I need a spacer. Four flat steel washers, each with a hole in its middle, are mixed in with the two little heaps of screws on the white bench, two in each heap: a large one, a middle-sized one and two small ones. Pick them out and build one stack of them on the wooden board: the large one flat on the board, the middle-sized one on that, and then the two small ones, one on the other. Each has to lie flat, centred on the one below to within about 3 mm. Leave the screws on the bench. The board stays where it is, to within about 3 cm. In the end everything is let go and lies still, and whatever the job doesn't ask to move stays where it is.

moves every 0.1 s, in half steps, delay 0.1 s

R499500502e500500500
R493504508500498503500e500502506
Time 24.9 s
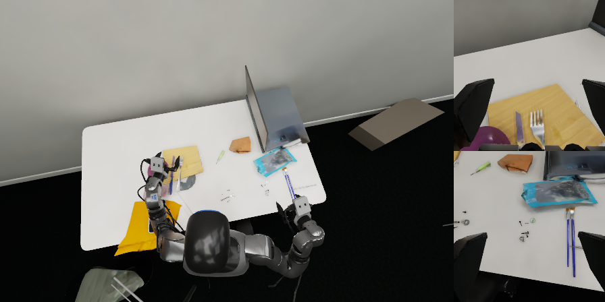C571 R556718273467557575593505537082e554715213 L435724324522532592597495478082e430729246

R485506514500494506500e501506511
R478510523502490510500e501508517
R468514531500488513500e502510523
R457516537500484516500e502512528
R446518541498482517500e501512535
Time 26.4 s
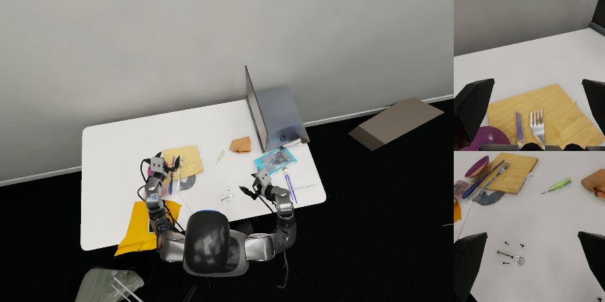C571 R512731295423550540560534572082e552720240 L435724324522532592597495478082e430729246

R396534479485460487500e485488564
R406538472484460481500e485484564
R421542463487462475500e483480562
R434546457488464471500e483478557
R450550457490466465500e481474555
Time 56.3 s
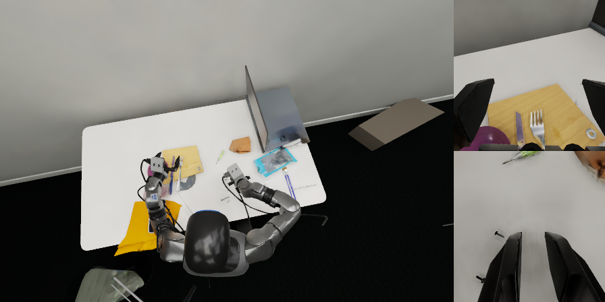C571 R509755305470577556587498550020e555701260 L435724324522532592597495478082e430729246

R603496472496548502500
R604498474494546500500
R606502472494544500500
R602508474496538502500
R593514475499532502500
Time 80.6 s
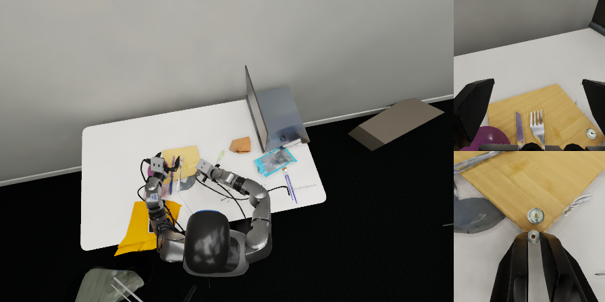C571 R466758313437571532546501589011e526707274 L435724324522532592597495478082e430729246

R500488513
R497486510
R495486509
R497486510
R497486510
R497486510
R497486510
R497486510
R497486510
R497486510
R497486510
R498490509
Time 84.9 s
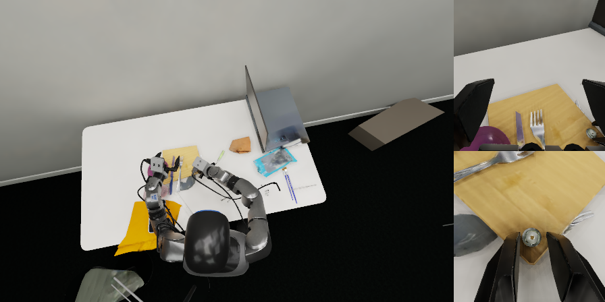C571 R461760317437570534546498589023e519707275 L435724324522532592597495478082e430729246

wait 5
R504490498
R510482495
R533474483498498499500
R552470476497496500500
R578476461497488500500
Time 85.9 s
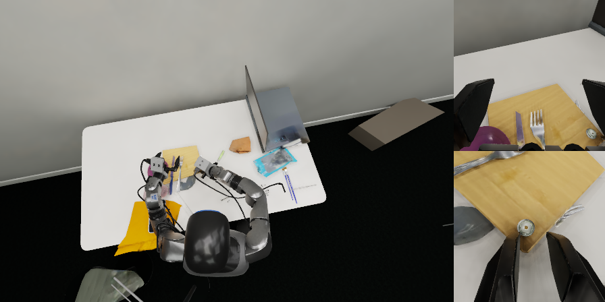C571 R468757317439571534546496589023e527705274 L435724324522532592597495478082e430729246

R593482450497484497500
R599486443497478497493
R603490441497474497493
R602490443497470497500
R604492444498470496500
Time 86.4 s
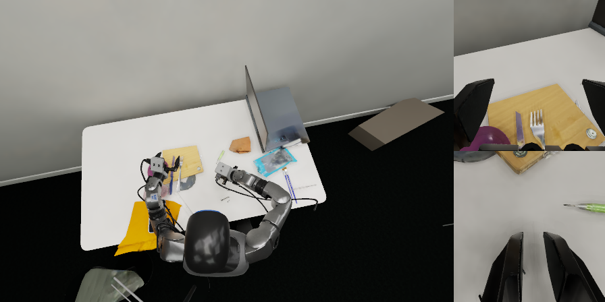C571 R493755307438575524533497594017e548699268 L435724324522532592597495478082e430729246

R605494445498470496500
R607496447498470496500
R608496451498472496500
R614498453498472496500
R619502457500476494500
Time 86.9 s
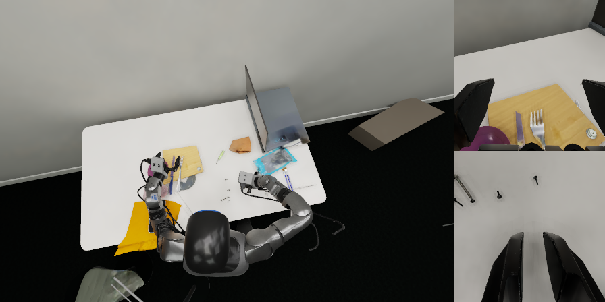C571 R518755295438578509513499599017e561692256 L435724324522532592597495478082e430729246

R619506457501478496500
R609510462501484496500
R601514468501488496500
R583516477503494497500
R572522480
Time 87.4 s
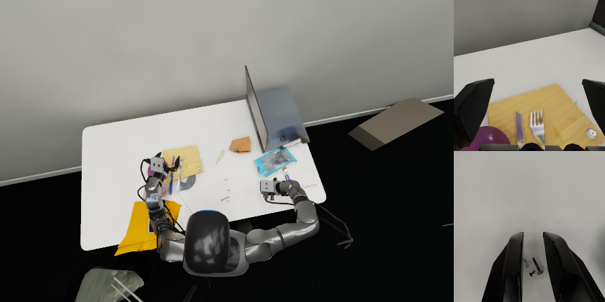C571 R540758287439579500500499600017e564692250 L435724324522532592597495478082e430729246

R551518486
R539512494
R526502501
R517500502
R513498500
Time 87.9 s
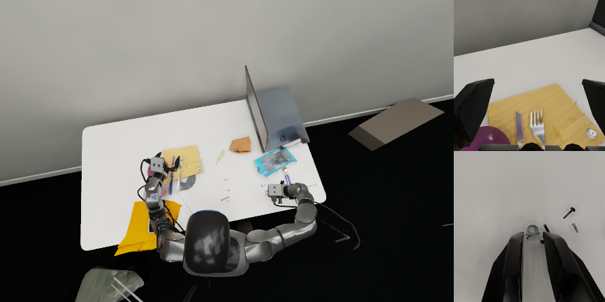C571 R545761285439579500498499600017e563695250 L435724324522532592597495478082e430729246

R510498501
R510498501
R510498501
R511498499
R510498501
R510498501
R511498499
R511498499
R513500500
R513500500
R513498500
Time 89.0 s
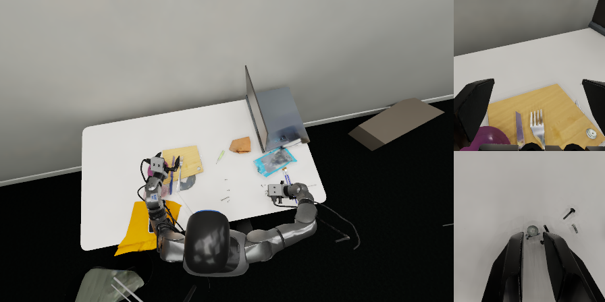C571 R545761285439579500498499600017e563695250 L435724324522532592597495478082e430729246

R511498499
R511498499
R513498500
R513498500
R511498499
R511498499
R511498499
R513498500
R513500500
R513500500
R513498500
R513498500
R511498499
R510498501
R510498501
R513500500
R513500500
R513498500
R511498499
R511498499
R511498499
R513498500
R513498500
R510500501
R510500501
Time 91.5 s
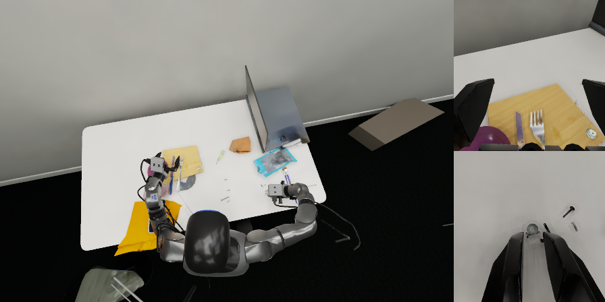C571 R546761285439579500498499600017e564695250 L435724324522532592597495478082e430729246

R509500502
R507498501
R507498501
R506500500
R506500500
R506500500
R507500501
R507500501
R506498500
R504498501
R504500501
R504500501
R504500501
R503500500498500499500
R502502501
R497506503498498499500
R495508503501496498500
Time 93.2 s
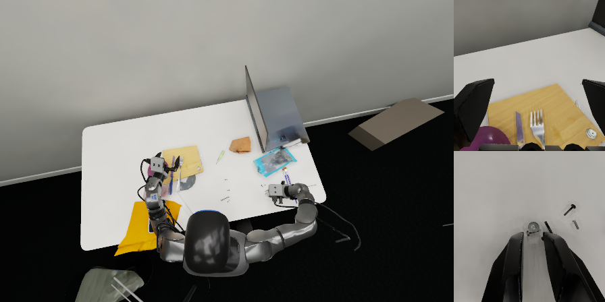C571 R546761285439579500498499600017e563696250 L435724324522532592597495478082e430729246

R496508502
R496508502501494498500
R493508502
R493508502
R499508502
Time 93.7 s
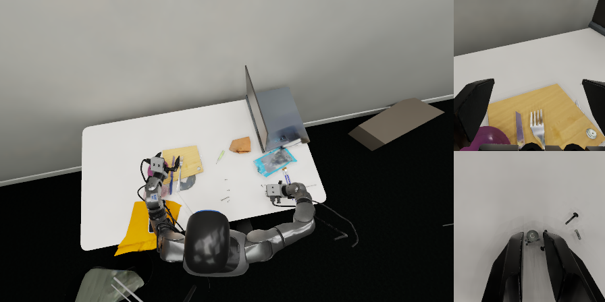C571 R544763285439579498495499600017e563697251 L435724324522532592597495478082e430729246

R497510500
R499510502
R502510501
R503508500
R503506500
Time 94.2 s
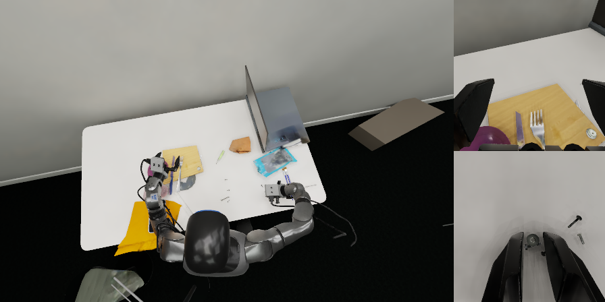C571 R543764285439579498494498600017e562698251 L435724324522532592597495478082e430729246

R504504498
R504504498
R504502498
R504502498
R504504498
R504504498
R504502498
R504502498
R504504498
R504504498
R504502498
R504502498
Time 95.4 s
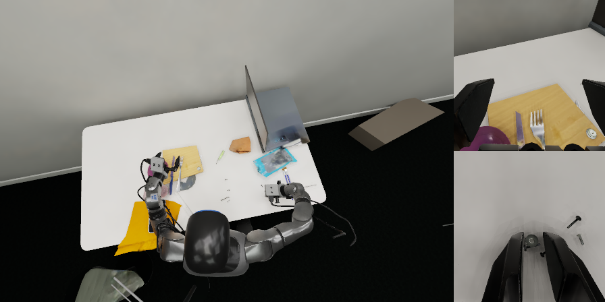C571 R543765285439579498494499600017e562699251 L435724324522532592597495478082e430729246

R504502498
R504502498
R504502498
R504502498
R504502498
R504502498
R504502498
R504502498
R504502498
R504502498
R504502498
R504502498
R504502498
hold
hold
R504502498
R507502498
R504500498
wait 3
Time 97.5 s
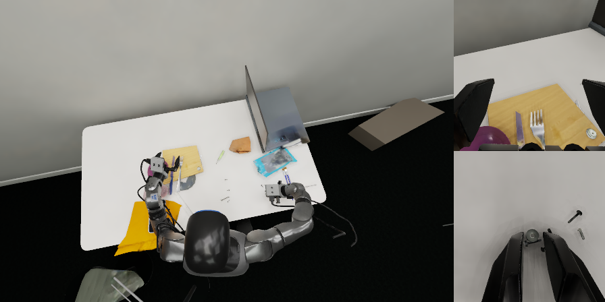C571 R544765285440580498495498600017e562699251 L435724324522532592597495478082e430729246

R497500497
R495500496
R495500496
hold
hold
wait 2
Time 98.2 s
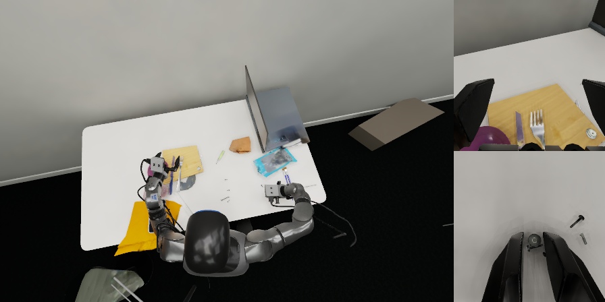C571 R543765284440580498495499600017e562698251 L435724324522532592597495478082e430729246

hold
hold
hold
R502500501498500499491
R500500500500500500491
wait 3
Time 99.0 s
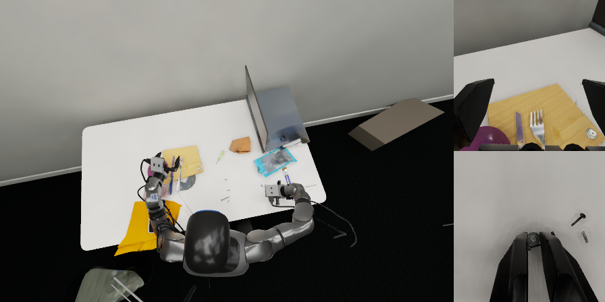C571 R543765284440580498495499600011e562698251 L435724324522532592597495478082e430729246

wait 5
R500494500
R500490500
R495482503
R488478508
R485480511
R484486510
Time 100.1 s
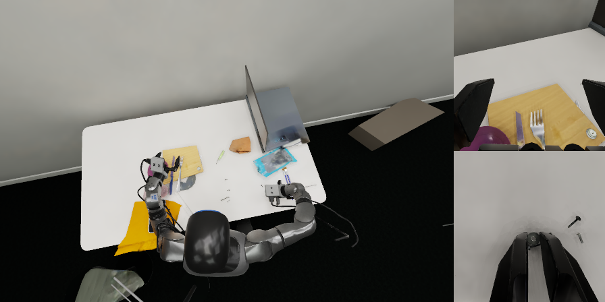C571 R542762285440580497494499600011e563695251 L435724324522532592597495478082e430729246

R488492508
R493494508
R498496506
R499496507
R498496506
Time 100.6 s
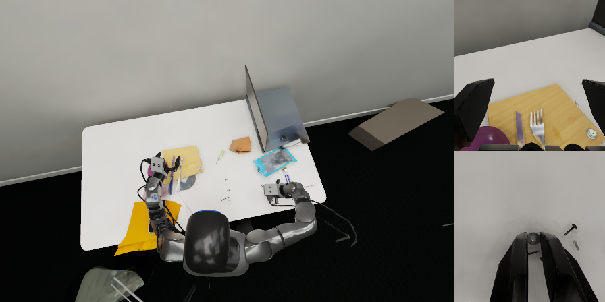C571 R541761285440580497494499600011e563694251 L435724324522532592597495478082e430729246

R498496506
R498496506
R499498507
R499498507
R498498506
R498498506
R498498506
R499498504
R499498504
R498498506
R498498506
R498498506
R498498506
R499498504
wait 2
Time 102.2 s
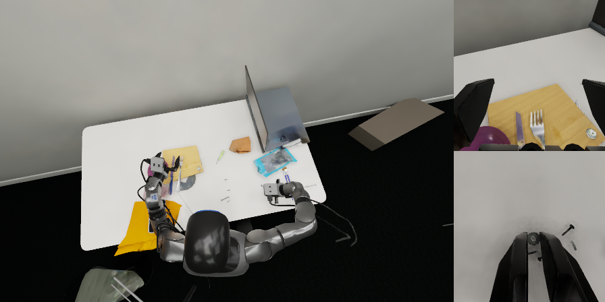C571 R541761285440580498495499600011e563693251 L435724324522532592597495478082e430729246

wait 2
R493490505
R488480505
R463472513500502500500
R441472520499506502500
R409480530499514504500
R391486535499520507500
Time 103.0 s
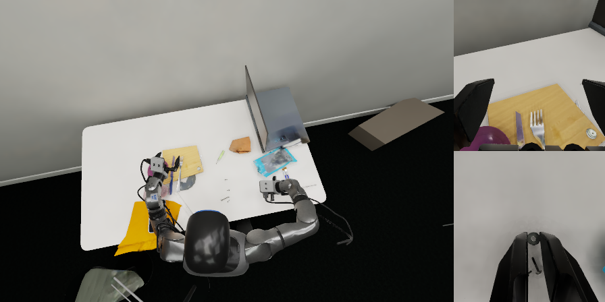C571 R532756290439579501498498600011e563691253 L435724324522532592597495478082e430729246

R378492540499526507500
R374494542499528507500
R378496543500530506500
R383496544502532507500
R384496546502532507500
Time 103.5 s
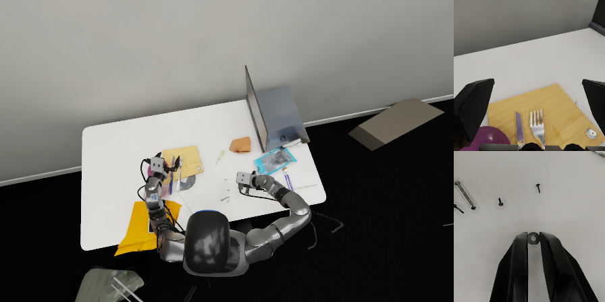C571 R505755299436576514520498598011e556695261 L435724324522532592597495478082e430729246

R383496547502532507500
R386496550503530505500
R392496552503530505500
R402494550505524504500
R411494548505520504500
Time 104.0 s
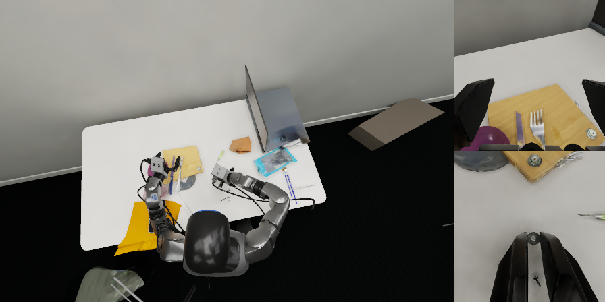C571 R479756308437572528539499592011e541703271 L435724324522532592597495478082e430729246

R429494542506514502500
R440496536504510501500
R458496527504506501500
R469494521
R481490513
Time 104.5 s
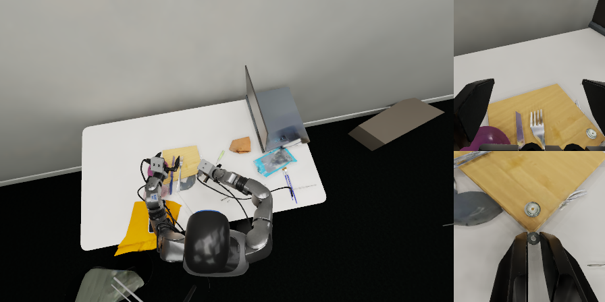C571 R468757314439572533547499588011e528706275 L435724324522532592597495478082e430729246

R484486507
R486486504
R485486503
R486486501
R484484500503496503500
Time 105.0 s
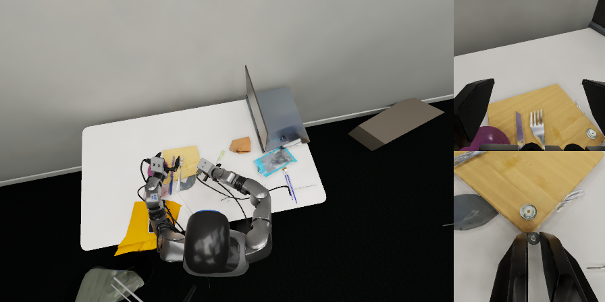C571 R467758314440572534547499588011e527706275 L435724324522532592597495478082e430729246

R484484500503496503500
R486486501503496503500
R486488501503496503500
R486486501505496504500
R484486500505496504500
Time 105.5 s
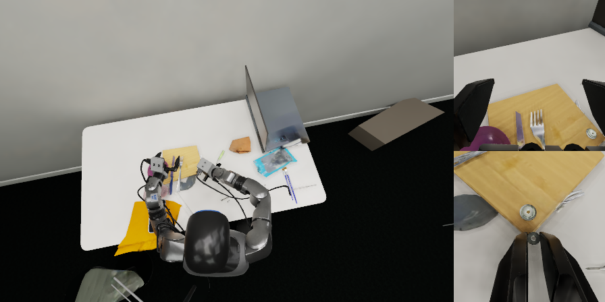C571 R467758314440572533547499588011e526706275 L435724324522532592597495478082e430729246

R484486500505496504500
R486486501503496503500
R487486500503496503500
R487486500503496503500
R487488500505496504500
R487488500506496502500
R486486501505496504500
R487488500
R487490500
R489488501
R489488501
R489490498
R487488500
R487488500
R489490498
R489490498
R487488500
R489490498
R489490498
R487488500
R489488498
R489490498
R487490500
R487490500
R489490501
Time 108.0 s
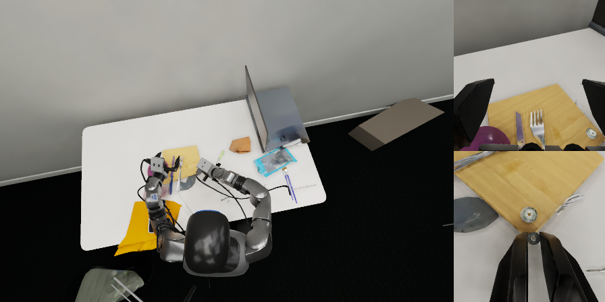C571 R467757315439572534547499588011e526706275 L435724324522532592597495478082e430729246

R489490498
R489490498
R487488500
R489490498
R489490498
R487488500
R489490498
R489490498
R487488500
R489490498
R489490498
R487488500
R489490498
R489490498
R487490500
R489490498
R489490498
R487488500
R489490498
R489490498
R489490498
R489490498
R489490498
R490490499
R492492501
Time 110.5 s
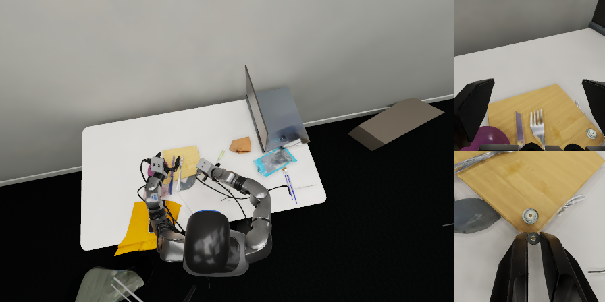C571 R466757314438571533546499589011e526706275 L435724324522532592597495478082e430729246

R493494502
R493494502
R493494502
R494494500
R494494500
R496494502
R496494502
R493496502
R492496503
R488500508
R484500513
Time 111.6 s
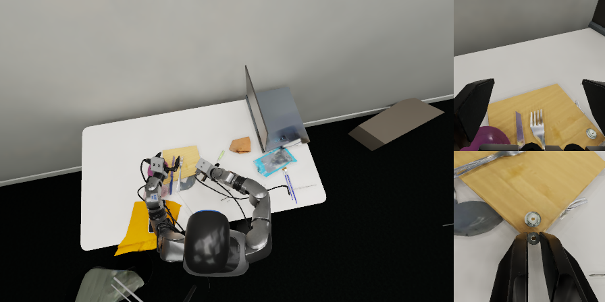C571 R465757315438571533546499589011e525706275 L435724324522532592597495478082e430729246

R483502514
R485504514
R488508511
R489508509
R493508508
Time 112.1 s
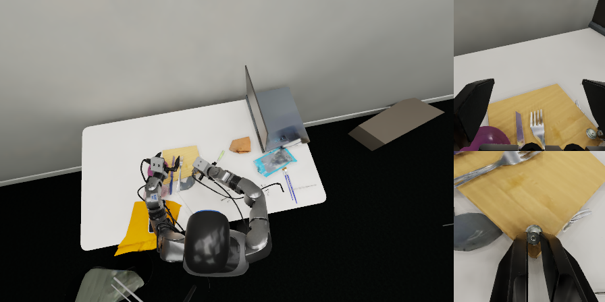C571 R461758316437570533546500589011e520706275 L435724324522532592597495478082e430729246

R496506507
R498506506
R497506503
R496504502
hold
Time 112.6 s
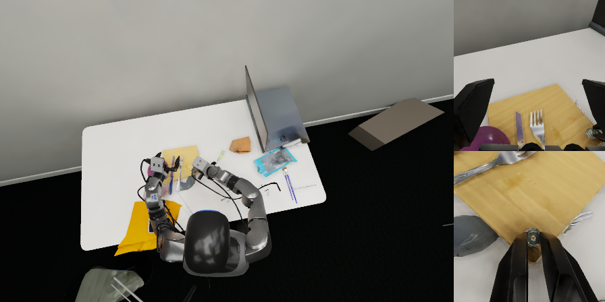C571 R461759317437570534547499588011e518707275 L435724324522532592597495478082e430729246

hold
hold
hold
hold
hold
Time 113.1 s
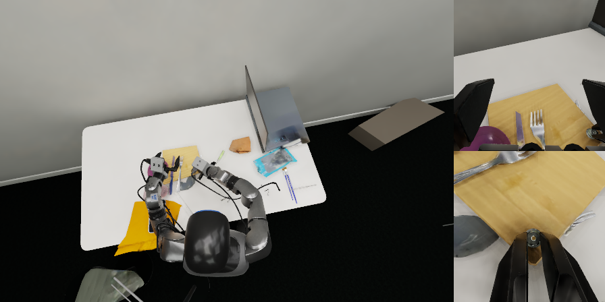C571 R460760317438571534546499589011e518707275 L435724324522532592597495478082e430729246

hold
hold
R500500500501500498514
R500500500501500498514
R500500500500500500509
hold
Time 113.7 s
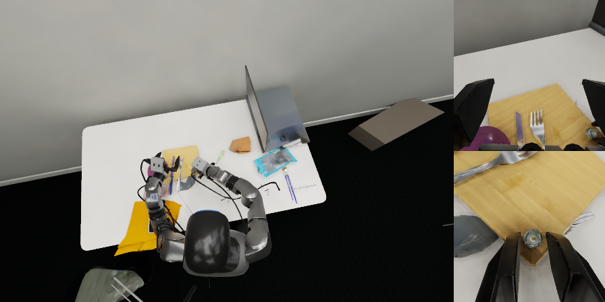C571 R460760317438571534546498589023e519706275 L435724324522532592597495478082e430729246

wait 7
R500492500
R500484500
R509464492
R523452488
R531446476
R527446465
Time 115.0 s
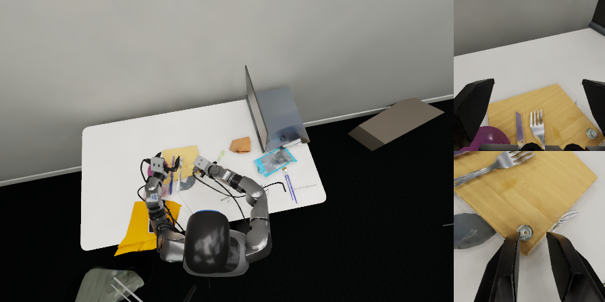C571 R465753317439571535546497589024e524704276 L435724324522532592597495478082e430729246

R526454470
R522462471
R515476479
R512484484
R505492491
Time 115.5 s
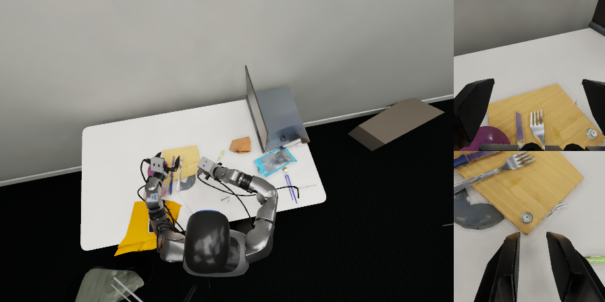C571 R470745312438571534545497589024e533701276 L435724324522532592597495478082e430729246

R505498497
hold
hold
R504500501
hold
hold
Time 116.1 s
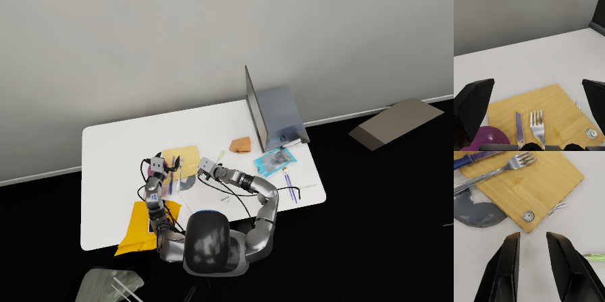C571 R470744312438570534545497589024e534700276 L435724324522532592597495478082e430729246

hold
hold
hold
hold
hold
hold
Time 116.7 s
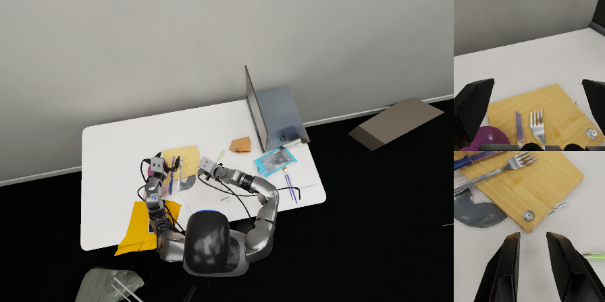C571 R470744312438570534545498589024e534701276 L435724324522532592597495478082e430729246

hold
hold
hold
hold
hold
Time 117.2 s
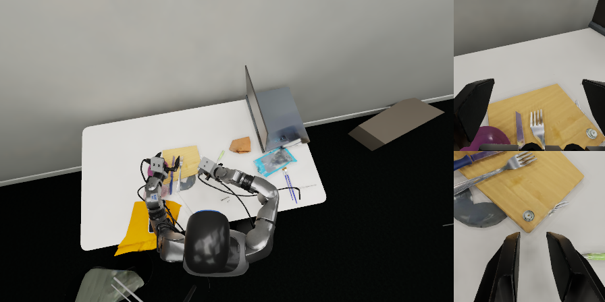C571 R470744312438571534546498589024e534701276 L435724324522532592597495478082e430729246

hold
hold
hold
hold
hold
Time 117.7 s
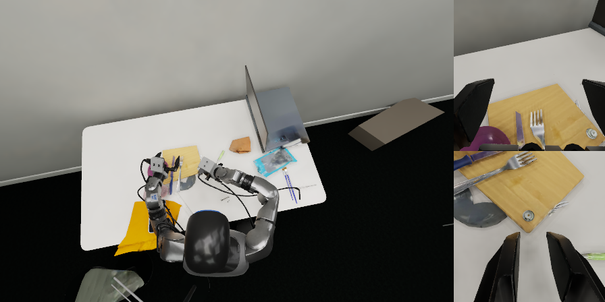C571 R470744312438571534546498589024e534701276 L435724324522532592597495478082e430729246

done
